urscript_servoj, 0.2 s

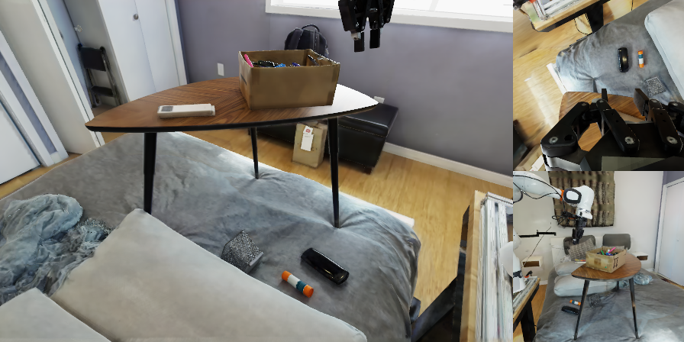R joints -4 -4 -5 -111 0 91 17, 456 -76 164, -26 3 -97, 40 91 -8, 39. Camera 291 546 259, 48 -65 -59, -80 -60 1
servoj([-0.0713, -0.0776, -0.0887, -1.9430, -0.0034, 1.5955, 0.2931])
rq_move(137)

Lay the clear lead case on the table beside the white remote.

servoj([-0.0756, 0.0817, -0.0910, -1.7414, -0.0007, 1.5202, 0.4017])
rq_move(161)
